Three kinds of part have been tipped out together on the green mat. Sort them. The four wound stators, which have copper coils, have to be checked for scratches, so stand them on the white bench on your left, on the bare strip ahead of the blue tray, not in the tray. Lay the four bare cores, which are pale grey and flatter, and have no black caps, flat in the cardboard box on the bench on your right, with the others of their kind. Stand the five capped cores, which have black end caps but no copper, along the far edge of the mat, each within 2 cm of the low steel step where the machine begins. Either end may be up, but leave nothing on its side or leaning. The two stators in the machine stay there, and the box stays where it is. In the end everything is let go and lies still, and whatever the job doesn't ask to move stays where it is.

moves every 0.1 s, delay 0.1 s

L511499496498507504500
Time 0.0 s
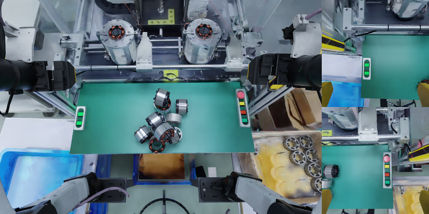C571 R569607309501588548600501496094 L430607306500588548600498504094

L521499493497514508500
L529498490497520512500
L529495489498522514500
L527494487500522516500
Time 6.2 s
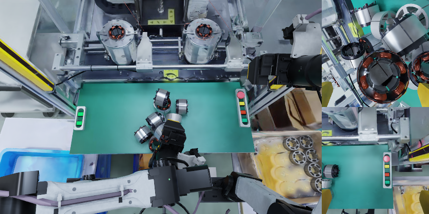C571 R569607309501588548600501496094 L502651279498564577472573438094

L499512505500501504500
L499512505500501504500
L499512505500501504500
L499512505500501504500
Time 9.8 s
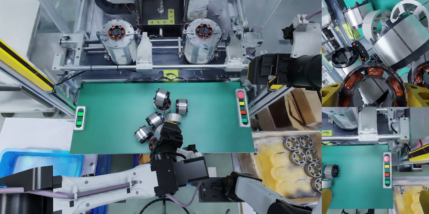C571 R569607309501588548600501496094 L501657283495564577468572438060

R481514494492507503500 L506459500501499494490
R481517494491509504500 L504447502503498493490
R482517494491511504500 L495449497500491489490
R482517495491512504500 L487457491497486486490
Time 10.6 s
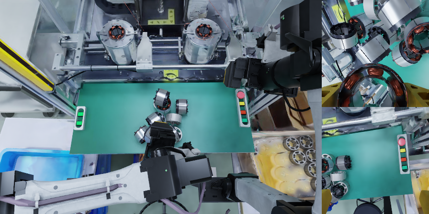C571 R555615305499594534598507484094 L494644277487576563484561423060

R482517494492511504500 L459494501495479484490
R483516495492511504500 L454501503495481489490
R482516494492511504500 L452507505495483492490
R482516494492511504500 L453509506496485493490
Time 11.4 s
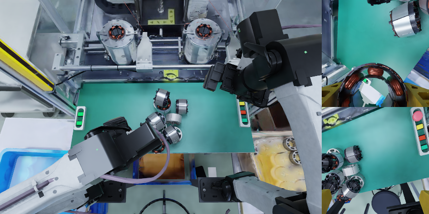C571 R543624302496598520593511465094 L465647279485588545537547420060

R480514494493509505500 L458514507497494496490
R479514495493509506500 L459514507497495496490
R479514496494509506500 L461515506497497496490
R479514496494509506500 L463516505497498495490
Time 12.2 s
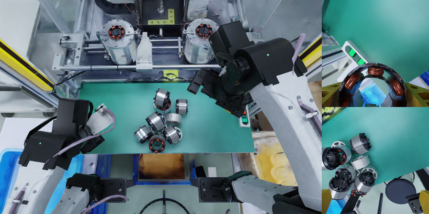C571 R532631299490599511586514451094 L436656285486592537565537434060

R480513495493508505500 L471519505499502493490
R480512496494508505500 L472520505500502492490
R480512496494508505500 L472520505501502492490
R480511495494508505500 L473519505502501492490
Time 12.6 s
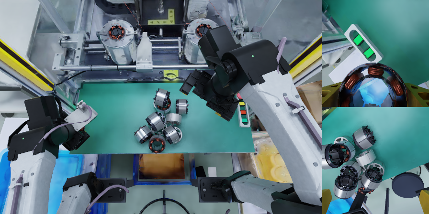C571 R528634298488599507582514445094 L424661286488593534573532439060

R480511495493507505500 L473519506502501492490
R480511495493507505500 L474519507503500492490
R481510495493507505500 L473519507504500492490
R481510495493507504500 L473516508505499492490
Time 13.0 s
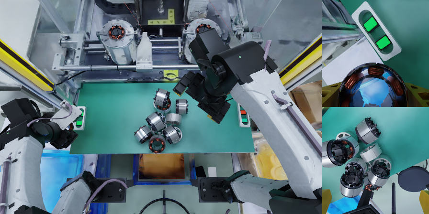C571 R523636297484599504578515439094 L411668288492594532580525446060

R480508495493507504500 L472515509506499492490
R480508495493506504500 L470511513507498493490
R480506496493506504500 L466507517509498495490
R481505497494506504500 L465506518510497496490
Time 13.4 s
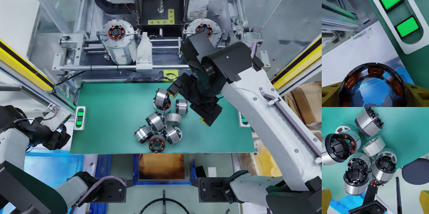C571 R518638296482598499574513434094 L401677287498595531586517453060

R480502498494506504500 L465508516509497496490
R480500500494506504500 L466509515509497495490
R479497501495506505500 L465509515509497495490
R480495501495505505500 L465509516510497496490
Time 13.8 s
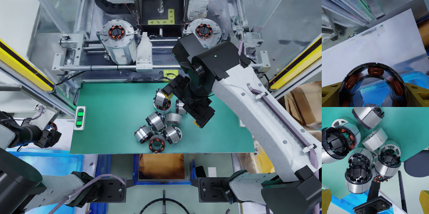C571 R514641295480598493570509429094 L389684289500594533591513461060

R480493500495505504500 L465509516510497496490
R480493500494504504500 L465509516510497496490
R481493500494504503500 L465510516510497496490
R481493500494504503500 L465509516511496496490
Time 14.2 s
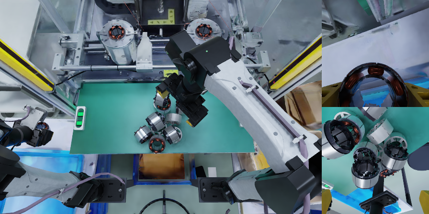C571 R509640295477597489566507425094 L376692292503593536595509469060

R482493500494503503500 L465510516511496496490
R482493500495503504500 L466510516511495496490
R483493501495503504500 L465510517511495496490
R483492500495503503500 L466509517511494496490
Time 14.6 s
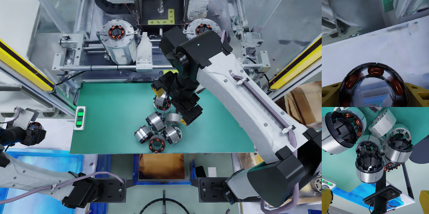C571 R505639295476596485564504423094 L366699293504592539597507475060

R483493500494502503500 L465510517511494496490
R483494500495502503500 L465510516511494496490
R484495500495502503500 L465510516512494496490
R484495499495502503500 L466510516512494496490
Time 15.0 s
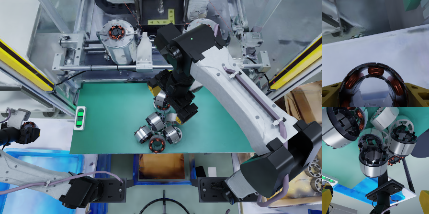C571 R502638296475595481562501422094 L354707296504590543598504482060

R486498499496502503500 L466509516512494496490
R487500498497501503500 L466509517512494496490
R489502498497501502500 L467509517512495496490
R491504498 L468510516511495496490
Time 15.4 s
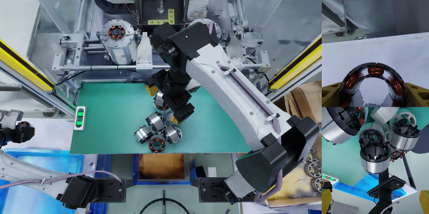C571 R500638295473594478561498421094 L341716299503588548600502491060

R492504498 L480502513510497496490
R493505498 L482501512510497497490
R493506497 L482499513510497497490
R494507496 L479501513511497498490
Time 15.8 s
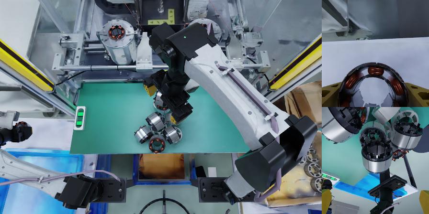C571 R499638296473594478561499421094 L334722301503586551600500496060

R495506496 L487497510509498498490
R495506496 L493497508509499498490
R495506496 L495497509508500498490
R495506496 L494497509508501499490
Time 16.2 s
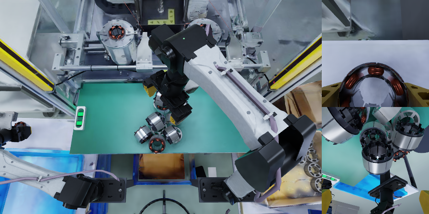C571 R498639296473594478561499421094 L332725301502586552600498498060

R495505495 L495497508508501499490
R495504495 L496496508508501500490
R495504496 L495495508508501500490
R495504496 L494495509508501500490
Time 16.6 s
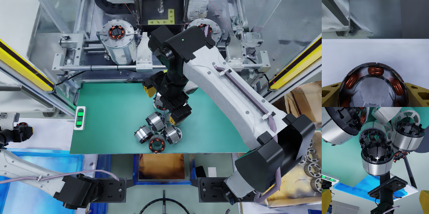C571 R498640296473594478561498421094 L332729302503586552600497499060

R495504496 L494494509508501500490
R496503496 L494491508508501500490
R498502498 L495488508508501500490
R498502499 L495486508508501501490
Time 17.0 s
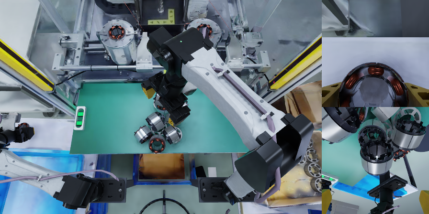C571 R497640295472593477561498421094 L332731302503586552600497499060

R499502499 L495485508508501501490
L495486508508501501490
L496486508508501500490
L496487507507501500490
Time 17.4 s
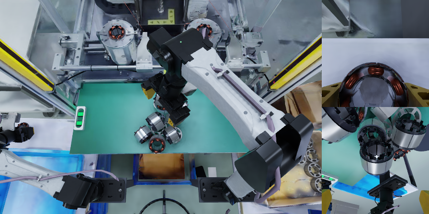C571 R497641294472593476561498421094 L331731302503585553600497499060

L496488507506501501490
L496490506504501501490
L496491504503501501490
L497493502
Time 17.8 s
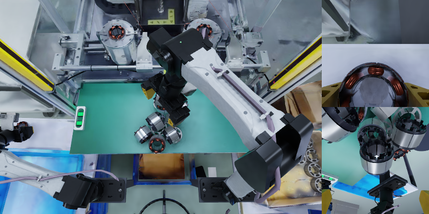C571 R497641294472593476561498421094 L331729304504582558600496498060

L497494501
L498496500
L498496500
L498496500
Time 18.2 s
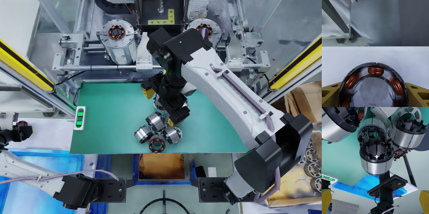C571 R497641294472593476561498421094 L331729304504581558600496498060

L498497500
L498497500
L498497500
L498497500
L498497500
L498497500
L498497501
L498497501
L498497501
L498497501
R498512498500500500490 L498501500
R496524495500501500490 L499506500
R495531492500501500495 L500510500
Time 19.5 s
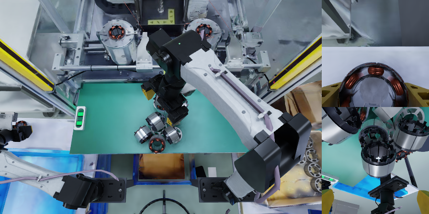C571 R496644295472593476561498421087 L330728304504581558600497498060

R496528491 L501514499499500500490
R498514493 L502515498
R498509494 L504518498
R497508497 L506522497
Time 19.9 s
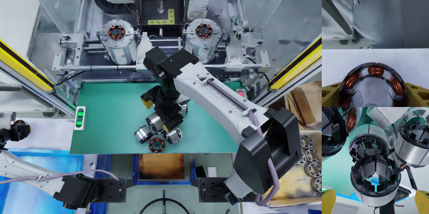C571 R495656292473593475561496421085 L329727304502581559600499498060

R497509496 L507523496
R499505497 L508525496498499498490
R499503497 L510528495497499497490
R498502498 L512529495497499496490
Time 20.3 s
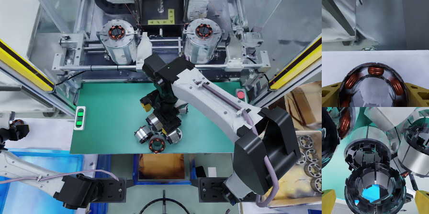C571 R494661291473593475560497420085 L327726305500580560600502498060

R498502498 L514531494497499495490
R498501499 L514532494497499495490
R499502499 L514533494497499495490
R499503499 L514535494497499495490
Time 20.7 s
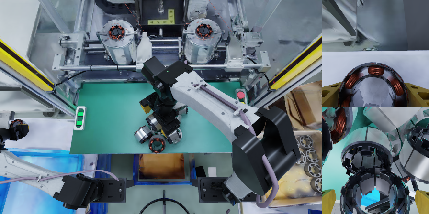C571 R493663291472593476560497420085 L327726305500580560600502498060

R499501499 L515535494497499494490
L515535494497499494490
R500497500 L516535493496499494490
R500497500 L516534493496499494490
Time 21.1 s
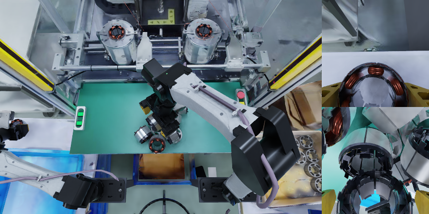C571 R493664290472593476560497420085 L326726305499580560600503498060

R500497500 L516534493496499494490
R500497501 L517534494497500494490
R500497501 L516531494497500494490
R500497501 L513523495497500496490
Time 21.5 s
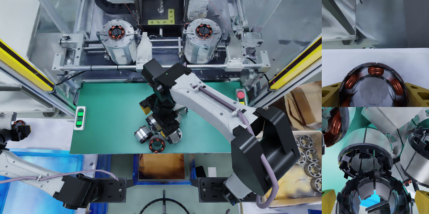C571 R493664290472593476560497420085 L329732304502581558600499498060

R500497501 L506510498
R500497500 L502504499
R500497501 L502504499
R500497500 L502504499
R500498500 L501504498
L501504498
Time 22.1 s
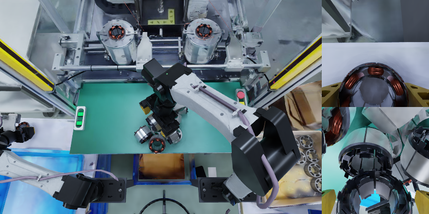C571 R493664290472593476560498420085 L330734304503581558600498498060

L501504498
L501504498
L501504498
L501504498
L501504498
L501504498
L501504498
L501504498
L501504498
L501503498
L501503498
L501503499
R500500500500500500460 L502503499500499499526
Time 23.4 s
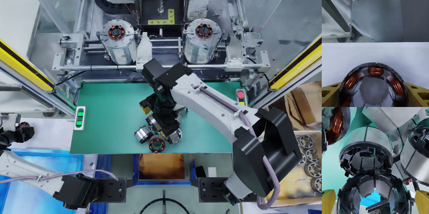C571 R493664290472593477560498420085 L330734304503581558600498498060

R500500501500500500460 L501503499500499499526
R500500501500500500460 L503502499500500499522
R500500501500500500460 L503496502
R500500501500500500460 L501491504
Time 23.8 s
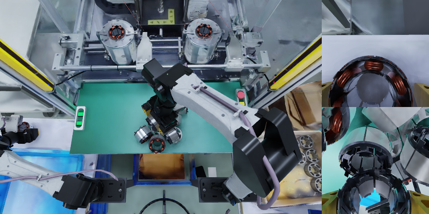C571 R493664290472593477560498420060 L330737302502583556600499499084

R500500501500500500460 L501491504
L500491504
R497487504501500501490 L497478500503500501500
R494474508503500503490 L494466496503500502500
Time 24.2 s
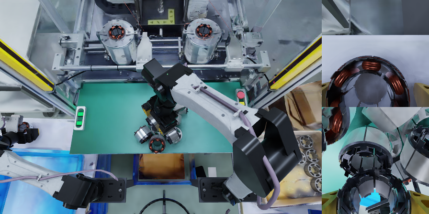C571 R493663290472593476560498420060 L330737302503583556600497499084

R494461509504500503490 L496451491502500503500
R494452510505500503490 L493438487502500504500
R504457510508498500490 L501438487501498504500
R512466512512497498490 L511446489499497504500
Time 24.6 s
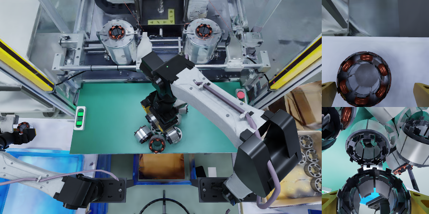C571 R493654291474594477560497420060 L332724299504583556600496500085

R516474511513497496490 L518460492498496502500
R520479512513496494490 L522467492496495500500
R523483513514495493490 L525470491494493499500
R525485514515495492490 L528468493493493499500
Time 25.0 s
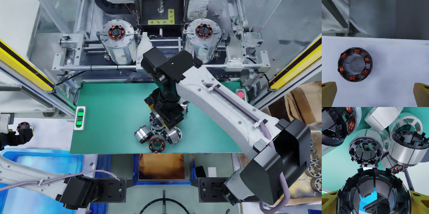C571 R498651292481597484563499422060 L340714296503584555600494503085

R531488514516494489490 L529466496493493500500
R539493513516494486490 L530467497493492501500
R533497509511495488490 L519476497495494501500
R536500511512495486490 L520478496495493500500
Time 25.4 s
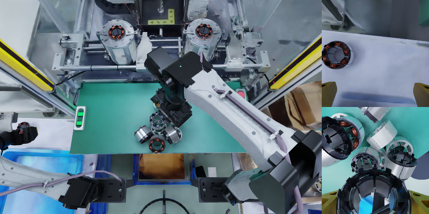C571 R507648295492600497568503426060 L352704294503587550599491510085

R538502513514494485490 L524478494494492500500
R542503516516493484490 L533475494493492499500
R543503520518493483490 L532472497493492500500
R541504522518493483490 L532473496493492499500
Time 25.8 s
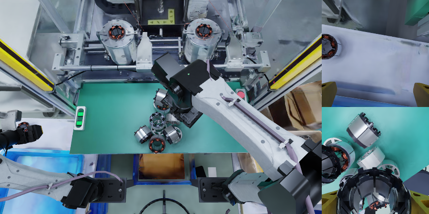C571 R517651298504599510573504431060 L362698293502589546598489516085

R541505522518494482490 L535476493493491498500
R540506522518494482490 L536478493493491498500
R540505522518494482490 L536479493493490498500
R539504521518494482490 L536480494493490498500
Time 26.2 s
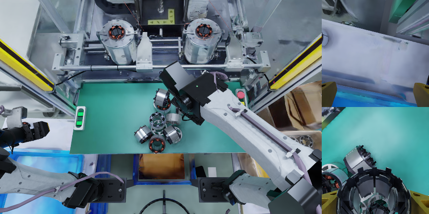C571 R526656304515595528578506437060 L374690292503591541596486523085

R539504521517495482490 L537480493493490498500
R538504520517495482490 L537481493493490498500
R538503520516496482490 L536482493494490498500
R537502518515496482490 L536483494494489498500
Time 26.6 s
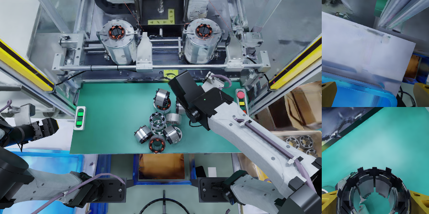C571 R534661310523586546582509443060 L388683291505593536594483530085

R536502517515497482490 L537483494493489497500
R534501515514497482490 L537484495493489497500
R532501513512498483490 L536484495494489497500
R531499512511499484490 L536485495494488497500
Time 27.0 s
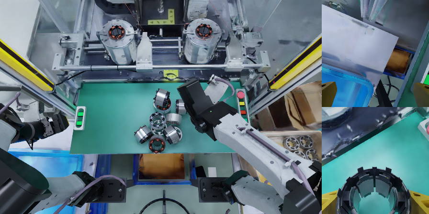C571 R541664315528575560585509449060 L401677290508595532591480537085

R529498511510499485490 L536485495494488497500
R527498509509500486490 L536486496493487497500
R525498508509500487490 L536486496493487496500
R524498508508501488490 L535487498493487496500
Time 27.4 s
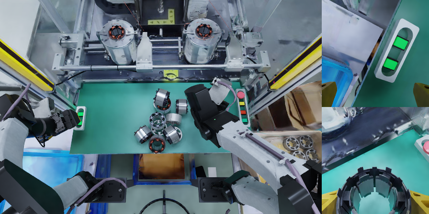C571 R546666319532565569588508452060 L415671290512596527586476545085

R523499507507501488490 L534485500494486497500
R522500506506501489490 L533483503495486497500
R521503505505501489490 L531480506496486497500
R521506504503502489490 L530478510497485497500
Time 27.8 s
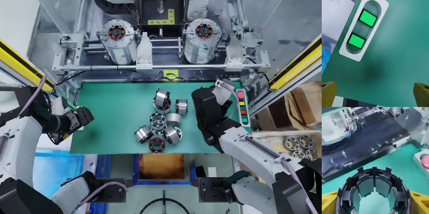C571 R549666321533556576589509455060 L428668289518596520581474553085

R520507503502502489490 L530478511498485497500
R519506503503502490490 L531478512498485497500
R518505503503502491490 L532478513497485496500
R517506503502502491490 L533477514497485495500
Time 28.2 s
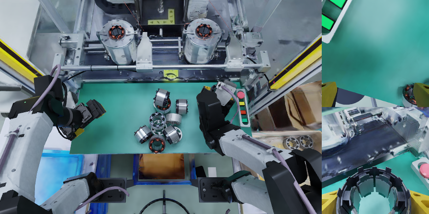C571 R553667323534549580590508457060 L442661292522596517574472562085

R517507503502502492490 L534478515497485495500
R516506503502502493490 L535480515496485493500
R515507502501502493490 L536482515496485493500
R513507502501502494490 L536482515496486492500
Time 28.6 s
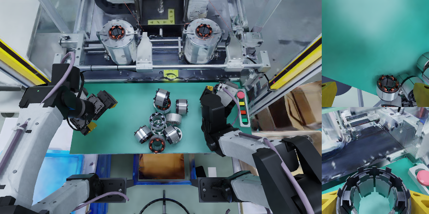C571 R556668325536543583590506457060 L454655297526595517565470570085

R512507503501502494490 L537481515496486492500
R512507503501501495490 L537481516496486492500
R512507503500501495490 L537481516496486492500
R511507503500501495490 L537481515496486492500
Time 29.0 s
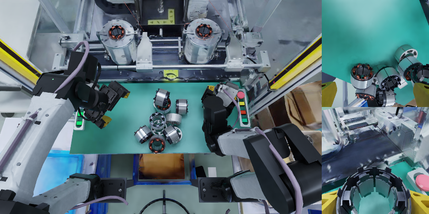C571 R557669326537539584590505457060 L465650301532593516556467576085

R510507504500501496490 L537481516496486492500
R509509505500501496490 L538481516496486491500
R508511506500501497490 L537482517496487491500
R507510504499500497490 L526487513497490494500
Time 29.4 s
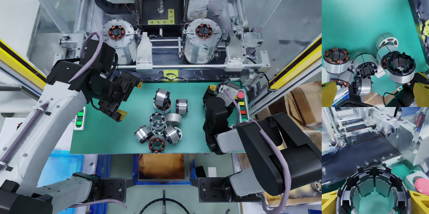C571 R559671327538536585590504458060 L479644305539590516543466584085

R506509505 L523489512498491495500
R505506506 L522490512499491495500
R505507507 L523490513500492495500
R504504508 L518492510500493496500
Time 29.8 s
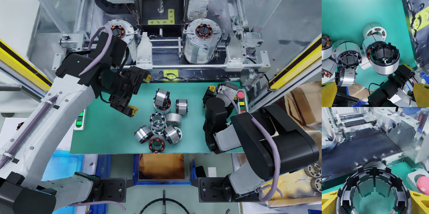C571 R559674328538537585591502458060 L485641308543589517536466587085

R504502509 L514498509500495498500
R504499510 L512502508500496499500
R504498511502502500490 L510504508
R504498511503502500490 L509504507
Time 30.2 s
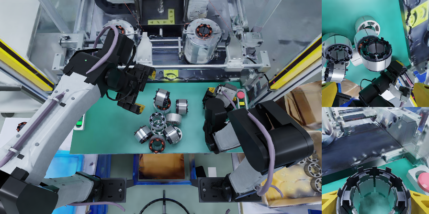C571 R559676328538538584591501459060 L489641310545588518531466589085

R503498512503502500490 L508505506501498500500
R504499511 L508506506
R504498511 L507508505500498500500
R504497510502502500490 L504509503
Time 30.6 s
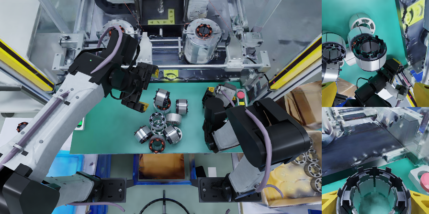C571 R559677328538538584591501458060 L492641312546586520529464588085

R504496510502502500490 L502508501
R504496509503502500490 L501507499
R504496509502502500490 L501507499
R504497508 L501507499
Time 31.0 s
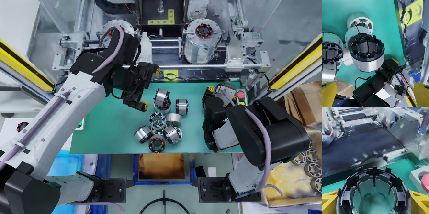C571 R559677329538538584591501458060 L493642312546586521528464589085

R503497506 L501507499
R502499503 L500507499
R502500501 L499506500
L498504501
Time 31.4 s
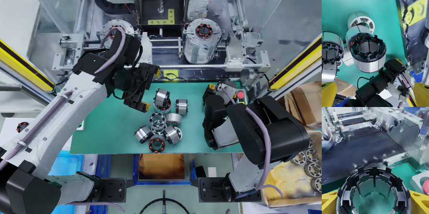C571 R560676331539537584590502457060 L493643312546586520529465589085

L498502501
hold
hold
hold
